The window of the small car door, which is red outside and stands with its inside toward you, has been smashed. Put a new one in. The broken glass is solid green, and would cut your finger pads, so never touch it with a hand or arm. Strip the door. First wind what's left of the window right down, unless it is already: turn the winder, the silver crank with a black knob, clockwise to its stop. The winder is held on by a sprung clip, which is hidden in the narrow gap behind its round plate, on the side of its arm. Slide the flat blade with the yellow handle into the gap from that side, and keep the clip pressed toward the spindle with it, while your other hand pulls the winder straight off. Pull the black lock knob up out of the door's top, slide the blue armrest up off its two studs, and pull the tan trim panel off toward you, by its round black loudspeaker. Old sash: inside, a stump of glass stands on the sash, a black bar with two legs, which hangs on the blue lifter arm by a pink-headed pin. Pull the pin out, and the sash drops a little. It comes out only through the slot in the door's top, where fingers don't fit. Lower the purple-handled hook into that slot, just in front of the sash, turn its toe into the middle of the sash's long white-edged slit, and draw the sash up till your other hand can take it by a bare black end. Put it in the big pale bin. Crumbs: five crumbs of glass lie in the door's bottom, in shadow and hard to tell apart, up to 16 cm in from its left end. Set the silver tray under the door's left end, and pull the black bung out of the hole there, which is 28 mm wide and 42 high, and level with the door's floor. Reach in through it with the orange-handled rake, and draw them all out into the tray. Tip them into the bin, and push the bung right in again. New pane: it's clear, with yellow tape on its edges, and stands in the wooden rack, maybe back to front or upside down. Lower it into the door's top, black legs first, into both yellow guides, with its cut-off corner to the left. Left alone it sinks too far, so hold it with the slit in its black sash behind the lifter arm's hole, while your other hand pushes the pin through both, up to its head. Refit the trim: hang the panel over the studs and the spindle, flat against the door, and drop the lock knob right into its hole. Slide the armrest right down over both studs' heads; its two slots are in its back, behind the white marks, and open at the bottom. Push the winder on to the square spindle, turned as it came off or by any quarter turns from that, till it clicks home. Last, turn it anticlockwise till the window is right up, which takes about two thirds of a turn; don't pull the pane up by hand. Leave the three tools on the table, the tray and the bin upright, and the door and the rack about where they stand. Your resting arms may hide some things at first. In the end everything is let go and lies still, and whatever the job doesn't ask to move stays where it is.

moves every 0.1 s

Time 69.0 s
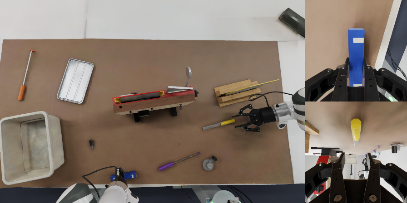C582 R606702252415548478525500403047e622590187 L466712184497600502516503401027e392575127

L506509498498501497490
L506507498498501497523
L506506498498501497523
L505506498498501497523
L505506497498501498516
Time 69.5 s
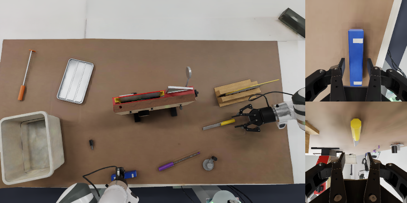C582 R606702252415548478525500403047e622590187 L467712184499600502516502401049e393575127

L504506497
L503505497
L502503498
hold
hold
